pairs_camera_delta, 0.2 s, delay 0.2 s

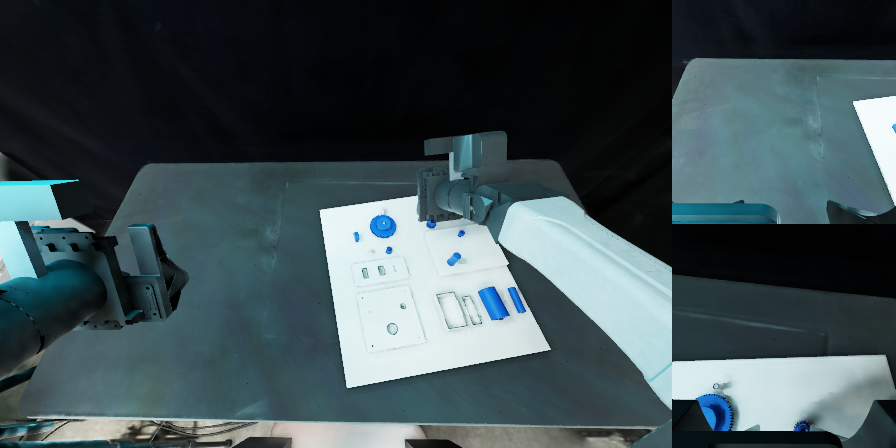R 204 -29 569, -6 -20 98, 99 -12 4, 45. L -235 73 335, 0 -30 95, 100 -2 -1, 74. Camera 552, -2 -51 -86

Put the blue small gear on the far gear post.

R: position x=+18 y=+9 z=+2 rotation rx=+0.1 ry=-0.9 rz=-1.4 grip=-1 | L: position x=+0 y=+0 z=+0 rotation rx=-0.1 ry=+0.0 rz=+0.0
